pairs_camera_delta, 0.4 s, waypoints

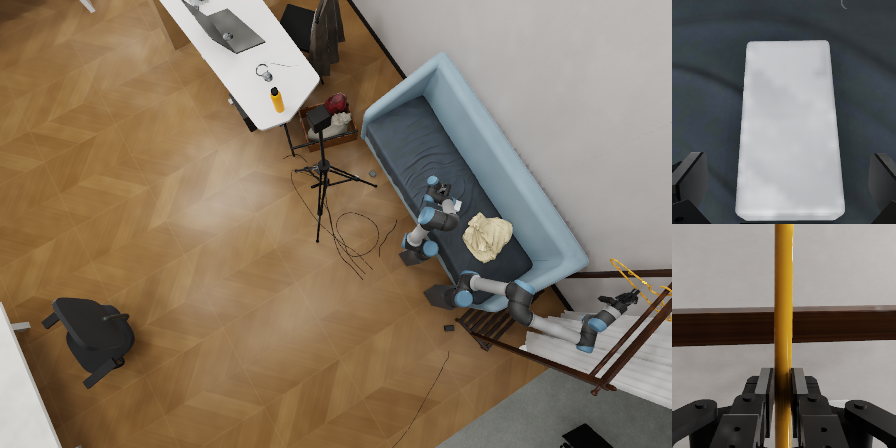R 1656 377 1781, 75 -66 0, -9 -10 -99, 10. L 872 -214 2555, 59 36 73, -36 92 -16, 85. Camera 3077, 0 -18 -98

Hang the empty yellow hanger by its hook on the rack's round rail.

R: position x=+0 y=+1 z=+4 rotation rx=+0.1 ry=-0.1 rz=-0.1 grip=-10 | L: position x=+0 y=+0 z=+0 rotation rx=-0.1 ry=+0.2 rz=-0.2 grip=+1
